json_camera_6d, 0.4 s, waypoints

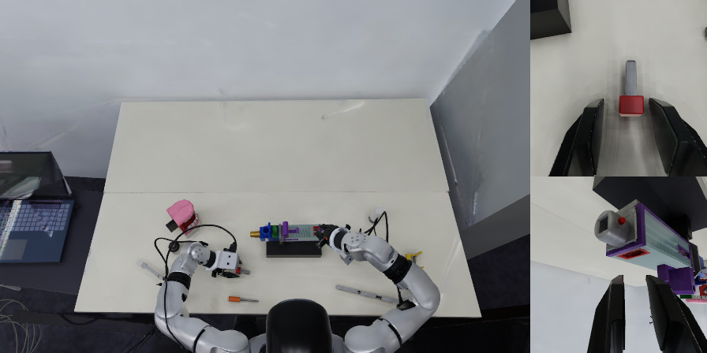R 152 151 1030, -42 -11 90, -70 67 -25, 16. L -85 284 1115, 68 43 59, -19 88 -43, 35. Camera 1138, -1 -45 -89
{"right": {"position": [0.152, 0.151, 1.030], "rotation": [0.574, 0.736, 0.360, -0.702, 0.668, -0.247], "gripper": 0.016}, "left": {"position": [-0.085, 0.284, 1.115], "rotation": [0.705, -0.184, -0.685, -0.187, 0.883, -0.430], "gripper": 0.035}}

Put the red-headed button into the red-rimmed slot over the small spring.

{"right": {"position": [0.151, 0.151, 1.030], "rotation": [0.575, 0.735, 0.360, -0.701, 0.669, -0.245], "gripper": 0.016}, "left": {"position": [-0.084, 0.288, 1.118], "rotation": [0.707, -0.186, -0.682, -0.190, 0.879, -0.437], "gripper": 0.036}}
